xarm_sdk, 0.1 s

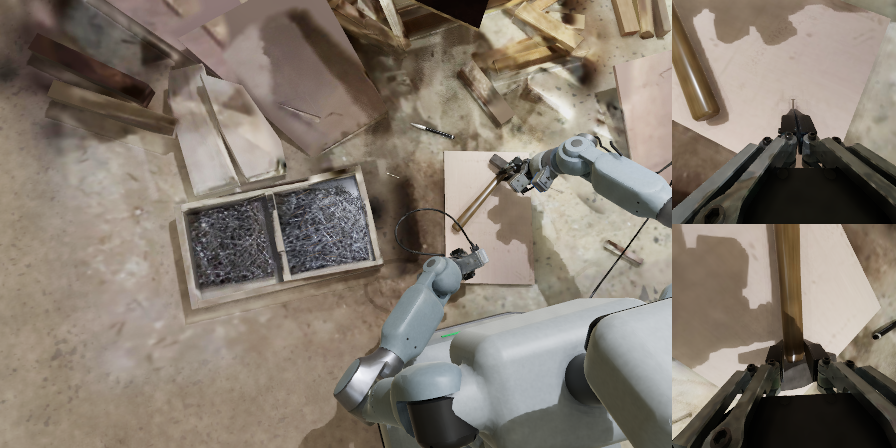R 439 -270 43, 16 31 -94, 79 53 31, 24. L 216 -108 35, 9 -54 -84, -99 -17 0, 2. Camera 200 331 1525, 15 -4 -99, -26 -97 0
right.set_servo_cartesian([439.2, -270.4, 42.6, 161.6, -9.3, 127.2])
right.set_gripper_position(202)
left.set_servo_cartesian([216.2, -108.0, 34.8, 179.8, -32.9, -80.3])
left.set_gripper_position(13)

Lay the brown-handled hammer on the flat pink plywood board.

right.set_servo_cartesian([439.3, -270.7, 39.9, 161.2, -9.6, 126.9])
right.set_gripper_position(323)
left.set_servo_cartesian([215.4, -107.1, 30.7, 179.8, -32.9, -80.4])
left.set_gripper_position(123)
